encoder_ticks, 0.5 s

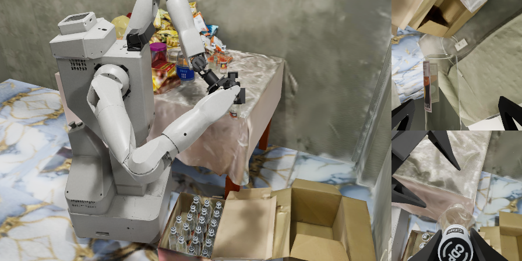R joints -66 -57 52 109 -45 -41 61, 543 -94 911, 6 80 -60, 100 -1 8, 30. L joints -22 171 27 -131 -49 6 21, 515 7 860, 71 -32 -63, 67 60 45, 88. Camera 525 -1473 1678, -9 82 -56, 99 11 0
1298,1395,2637,3287,1534,1587,2745,30,1795,3997,2352,554,1486,2122,2291,88

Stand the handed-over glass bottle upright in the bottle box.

1324,1292,2660,3336,1534,1649,2753,0,1846,3941,2269,506,1421,2122,2240,90
